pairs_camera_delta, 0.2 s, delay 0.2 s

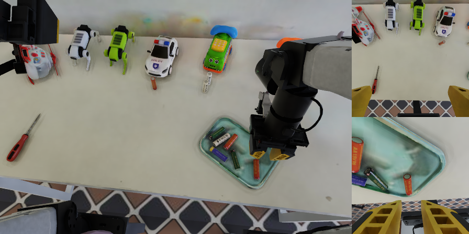R 202 83 487, 1 71 71, 98 12 -13, 23. L -243 -128 334, 9 0 100, 99 5 -9, 94. Camera 545, -4 -45 -89

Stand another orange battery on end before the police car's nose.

R: position x=-5 y=+8 z=+1 rotation rx=-1.6 ry=-1.4 rz=+0.0 grip=-1 | L: position x=+0 y=+0 z=+0 rotation rx=+0.1 ry=+0.0 rz=+0.0
